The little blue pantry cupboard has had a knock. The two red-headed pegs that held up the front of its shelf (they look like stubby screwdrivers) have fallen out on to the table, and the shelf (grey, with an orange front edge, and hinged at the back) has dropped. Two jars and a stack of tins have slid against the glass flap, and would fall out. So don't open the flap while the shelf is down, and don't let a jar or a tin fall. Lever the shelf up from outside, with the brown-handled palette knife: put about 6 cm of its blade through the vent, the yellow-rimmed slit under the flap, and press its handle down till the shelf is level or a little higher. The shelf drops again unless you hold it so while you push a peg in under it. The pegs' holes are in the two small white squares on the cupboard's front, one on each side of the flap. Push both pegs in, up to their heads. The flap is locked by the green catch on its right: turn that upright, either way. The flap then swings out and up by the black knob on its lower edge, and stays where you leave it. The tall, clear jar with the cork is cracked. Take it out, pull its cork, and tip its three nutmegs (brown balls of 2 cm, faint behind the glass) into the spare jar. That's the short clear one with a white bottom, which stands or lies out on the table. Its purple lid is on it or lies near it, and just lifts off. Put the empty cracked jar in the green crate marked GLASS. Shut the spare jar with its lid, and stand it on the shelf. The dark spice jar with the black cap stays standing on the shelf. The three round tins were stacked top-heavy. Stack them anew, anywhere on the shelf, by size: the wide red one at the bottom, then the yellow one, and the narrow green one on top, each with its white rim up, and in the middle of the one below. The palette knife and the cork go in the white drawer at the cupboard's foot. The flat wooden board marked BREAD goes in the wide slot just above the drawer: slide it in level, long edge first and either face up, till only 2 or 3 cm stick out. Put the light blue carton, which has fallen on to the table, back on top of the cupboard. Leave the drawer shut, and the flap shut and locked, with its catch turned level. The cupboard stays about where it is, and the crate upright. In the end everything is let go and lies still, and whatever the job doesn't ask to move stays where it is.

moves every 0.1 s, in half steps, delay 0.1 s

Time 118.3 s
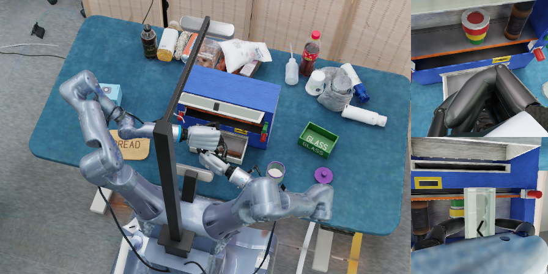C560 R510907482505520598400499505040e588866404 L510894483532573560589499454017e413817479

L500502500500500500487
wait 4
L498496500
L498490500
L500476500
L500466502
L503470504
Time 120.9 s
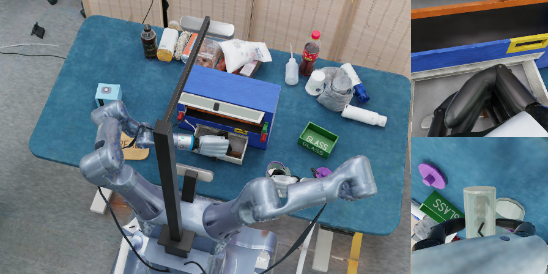C560 R574924452528574561411543489040e604816401 L519933497531573561589500455017e430852476

hold
hold
hold
hold
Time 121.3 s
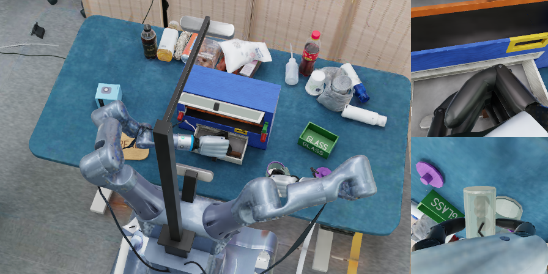C560 R573924452528575560411543488040e604816401 L519933497531573561589500455017e431852476

L500500500500500500515
L500500500500500500515
L500500500500500500510
hold
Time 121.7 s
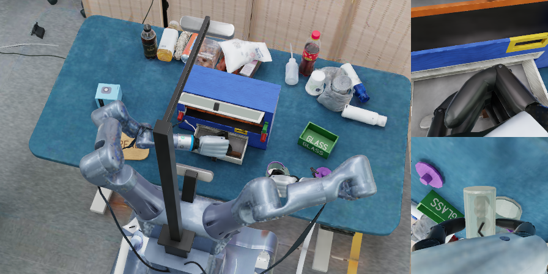C560 R573924452528575560411543488040e604816401 L519933497531573561589500455020e430852476

hold
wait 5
R500502498493500493490 L499478496
R502504498484500489490 L499458492
R502504502481500487490 L497446496
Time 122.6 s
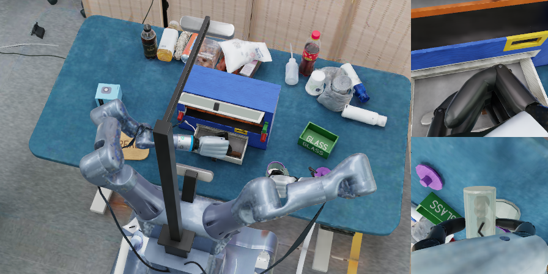C560 R573925452531578555412545486040e603813404 L519930495531574560589500454020e429849477

R505504503481498485490 L495448497
R503496504472498481490 L498468500
R503490506465498476490 L501488504
R500484512467494476490
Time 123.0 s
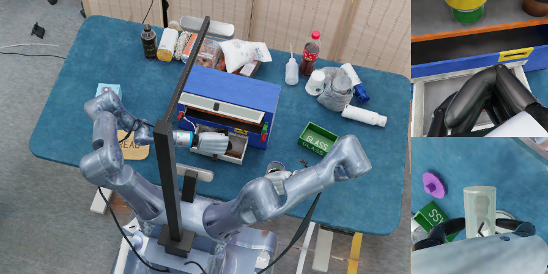C560 R573925451539583539416550478040e598807414 L518923495531574560589500455020e426843479

R500486510469494477490
R498490511474494480490
R496492509479494484490
R495494507479496486490e455496543
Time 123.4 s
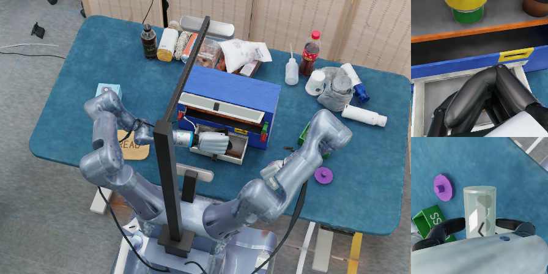C560 R573923452552583520425556464040e584800431 L518923495531574560589500455020e426843480

R497494507479496488490
R496494509482496489490
R497492505481498487490
R495492505481496487490
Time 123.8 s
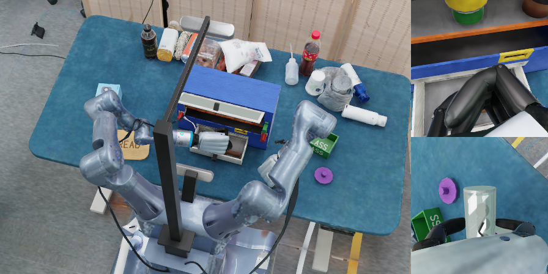C560 R573921453560580507430556456040e575801439 L518923495531574560589500455020e426843480

R495490507479496488490
R495490507479498488490
R497490505480498489490
R497490505477498488490
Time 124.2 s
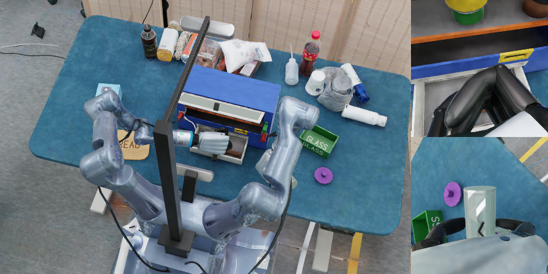C560 R572919454566575496435555447040e566804445 L518923495531574560589500455020e426843480

R495490505475498486490
R494494503486496492490
hold
hold
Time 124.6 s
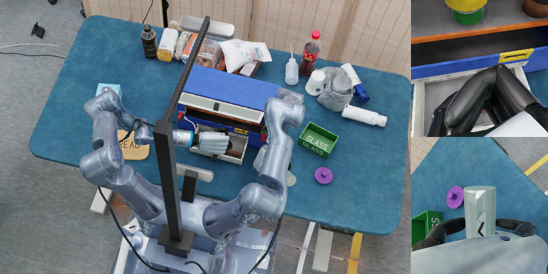C560 R571918455571570490439553441040e560809449 L518923495531574560589500455020e426843480

hold
hold
hold
hold
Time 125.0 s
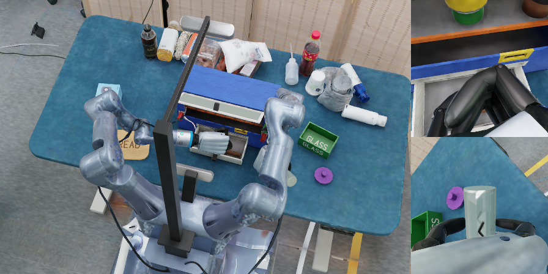C560 R571918455571570490439553441040e560809449 L518923495531574560589500455020e426843480

hold
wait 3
R502480502
R503458504504502499490
R518466519522510500490
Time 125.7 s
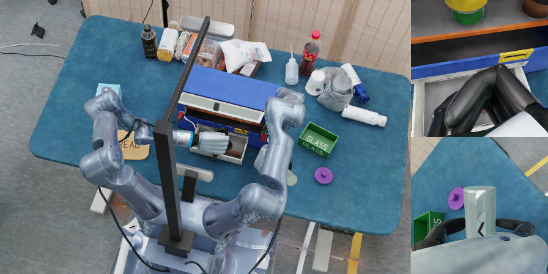C560 R572914455571570490439554441040e562805447 L518923495531574560589500455020e426843480

R533484535541518501490
R547494544551526503490
R548498548556528504490
R551498547557530502490
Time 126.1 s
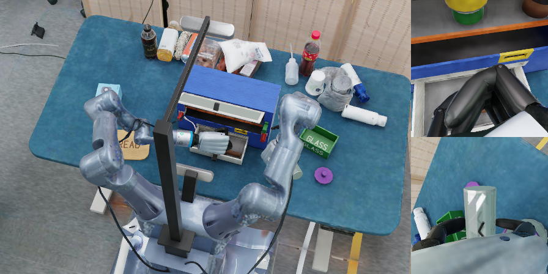C560 R580912463569572505432567471040e572795437 L518923495531574560589500455020e426843480

R551498546557530502490
R553500545555530502490e599512409
R554500541553532502490
R547500532545526502490
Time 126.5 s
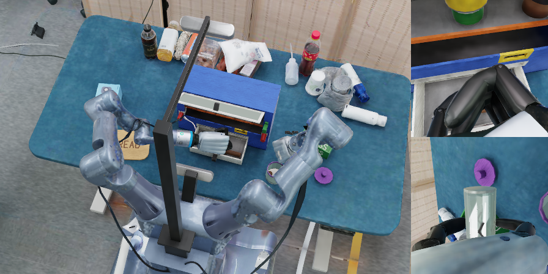C560 R588912474570567522429570511040e588795421 L518923495531574560589500455020e426843480

R538502519531524502490
R528504517527518503490
R524504518527516503490
R535506526540522505490
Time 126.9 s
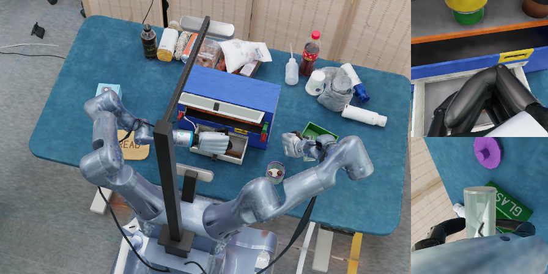C560 R595912479573563528432564535040e601810402 L518923495531574560589500455020e426843480

R545506536552526505490
R555508535554530506490
R556510537554530506490
R550514540556530506490
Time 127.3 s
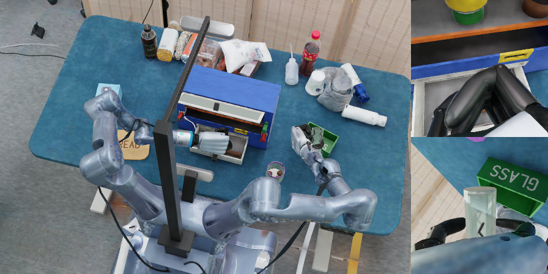C560 R603912487577552537438547562040e602837384 L518923495531574560589500455021e426843480

R546518538556530508490
R541522537554528508490
R537528536550524509490
R518536523534516510490
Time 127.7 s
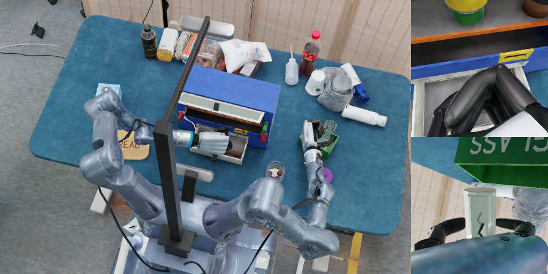C560 R615916496585536539453514587040e578875378 L518923495531574560589500455021e426843480

R501536516518506509490e449534552
R496534509509502504490
R496536503
R494540503
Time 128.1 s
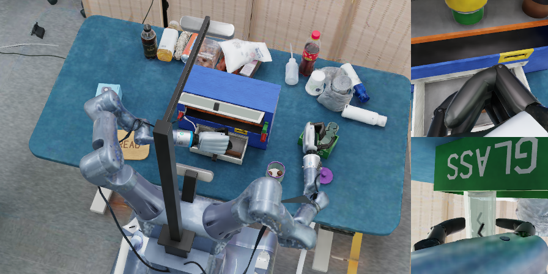C560 R616924497585535540456506589040e568882388 L518923495531574560589500455021e426843480

R498538502
R496524503e510494523
R496510503e512494510
hold
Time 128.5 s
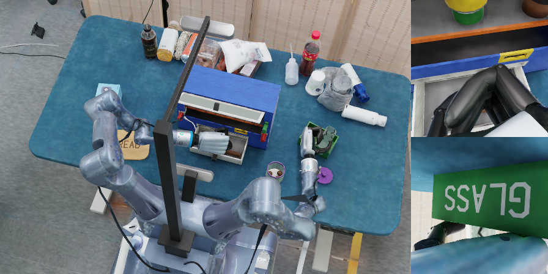C560 R615930498585536540456505589040e568882393 L518923495531573560589500455021e426843480

hold
hold
hold
R502500500500500500518
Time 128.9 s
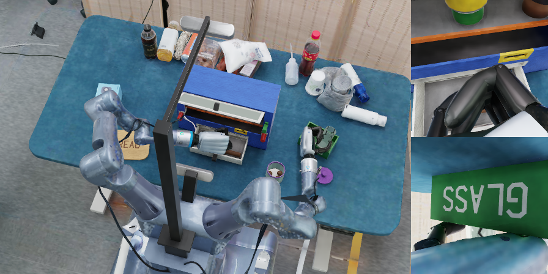C560 R615930498584536540456505590040e569882393 L518923495531573560589500455021e426843480

R502500500500500500518
R500500500500500500511
R500500500500500500505
hold
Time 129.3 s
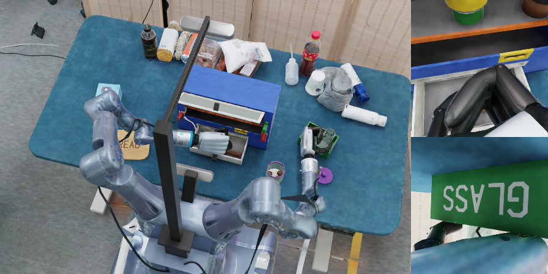C560 R615929498585535540456505589046e569882392 L518923495531573560589500455021e426843480

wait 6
R493484497
R487468494
R483462487
R483464483
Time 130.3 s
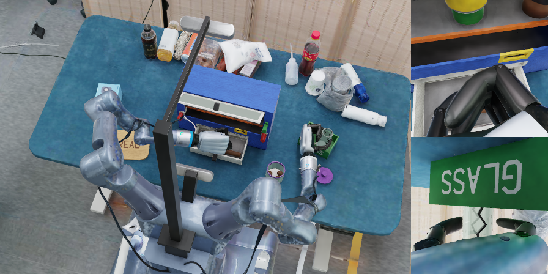C560 R613923497584535541455504589046e568882387 L518923495531573560589500455021e426843480

R476460480
R472456479e500492443
R474464448497504507500e496484423
R477476419495508517500
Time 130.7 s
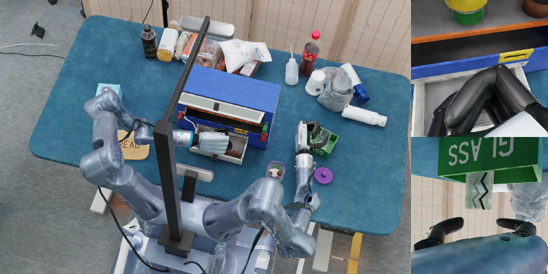C560 R606913493584537541455503589046e566881374 L518923495531573560589500455021e426843480

R494512399494514521492
R501542396493516526492
R513580414491516526495
R519598438492514524500
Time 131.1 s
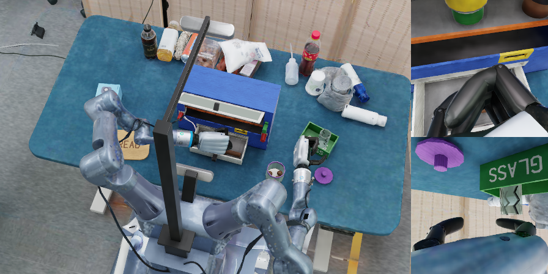C560 R605918476580550532462501593045e562878362 L518923495531573560589500455021e426843480

R512566467497508515500
R502516491
R498496502
hold
